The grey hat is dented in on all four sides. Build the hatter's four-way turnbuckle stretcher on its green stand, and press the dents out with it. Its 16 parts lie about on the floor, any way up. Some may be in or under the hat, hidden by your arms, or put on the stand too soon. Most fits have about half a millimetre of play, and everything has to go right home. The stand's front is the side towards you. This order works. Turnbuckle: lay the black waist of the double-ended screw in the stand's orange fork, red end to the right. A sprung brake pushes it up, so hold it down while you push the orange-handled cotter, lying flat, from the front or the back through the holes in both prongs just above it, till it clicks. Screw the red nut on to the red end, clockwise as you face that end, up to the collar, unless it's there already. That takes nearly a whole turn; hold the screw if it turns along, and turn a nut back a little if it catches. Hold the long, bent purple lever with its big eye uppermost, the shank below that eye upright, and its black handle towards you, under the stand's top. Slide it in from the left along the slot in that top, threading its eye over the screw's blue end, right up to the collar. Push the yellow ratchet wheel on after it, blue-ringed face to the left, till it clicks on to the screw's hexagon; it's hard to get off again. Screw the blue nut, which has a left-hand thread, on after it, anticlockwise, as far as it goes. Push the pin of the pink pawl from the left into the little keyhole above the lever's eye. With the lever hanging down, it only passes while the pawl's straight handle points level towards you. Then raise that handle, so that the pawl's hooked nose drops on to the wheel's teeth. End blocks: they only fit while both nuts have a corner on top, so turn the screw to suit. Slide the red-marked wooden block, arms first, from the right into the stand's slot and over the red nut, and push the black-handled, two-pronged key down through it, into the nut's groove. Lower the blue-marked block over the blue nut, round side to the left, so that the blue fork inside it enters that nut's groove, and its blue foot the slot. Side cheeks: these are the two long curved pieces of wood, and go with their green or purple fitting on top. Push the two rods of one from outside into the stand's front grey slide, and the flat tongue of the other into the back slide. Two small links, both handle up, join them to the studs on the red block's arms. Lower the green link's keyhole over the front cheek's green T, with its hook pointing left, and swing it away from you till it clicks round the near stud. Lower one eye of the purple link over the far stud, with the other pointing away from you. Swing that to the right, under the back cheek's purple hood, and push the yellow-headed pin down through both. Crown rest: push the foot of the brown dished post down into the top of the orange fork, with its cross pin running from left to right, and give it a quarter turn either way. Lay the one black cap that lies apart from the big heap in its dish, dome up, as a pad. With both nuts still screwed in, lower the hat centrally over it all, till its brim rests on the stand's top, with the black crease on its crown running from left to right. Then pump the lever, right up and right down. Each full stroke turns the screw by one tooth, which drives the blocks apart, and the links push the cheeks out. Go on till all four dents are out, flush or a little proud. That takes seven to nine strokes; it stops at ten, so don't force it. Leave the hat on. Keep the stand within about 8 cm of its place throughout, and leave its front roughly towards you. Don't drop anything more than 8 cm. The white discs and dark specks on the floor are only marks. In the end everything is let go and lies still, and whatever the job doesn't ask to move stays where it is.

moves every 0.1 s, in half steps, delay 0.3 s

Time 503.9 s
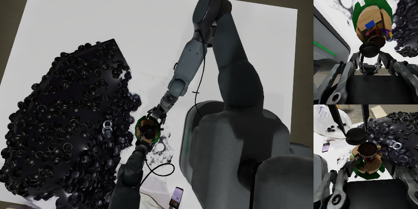C583 R489739250451559436421500561076e554633360 L488727237522587545410500544054e468594142

R502506503 L491504515
R505508504498502501500 L495512508
R502506503 L498514504
R503508505 L498514504
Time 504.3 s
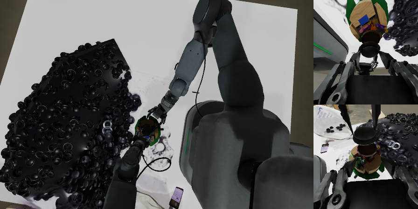C583 R490739251449558437422499562076e554633360 L484726243522587545411500545054e466594146

R502506503 L498514504
R502506503 L498514504
R502506503 L497514502
R501506502 L498508501
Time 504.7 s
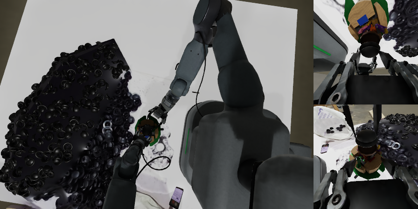C583 R490740251448557437422500563076e554634359 L484729243522587545411500545054e465596148

R501506502
hold
hold
hold
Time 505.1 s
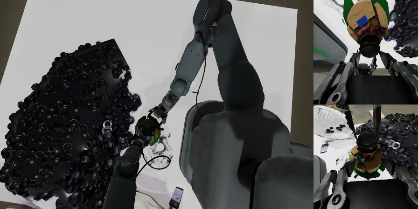C583 R490740251448558437422500563076e554634359 L484731244522587545411500545054e465598149

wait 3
L497506499
L494512499
L493514497
L496514498
L499514498
L502514499
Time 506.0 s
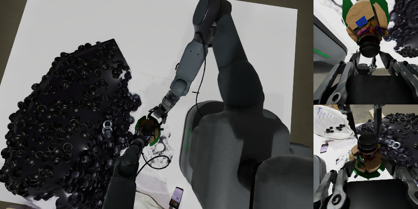C583 R491741251448558437422500563076e554634359 L483732244522587545411500545054e465598149

L502510499
L499506498
L499502498
hold
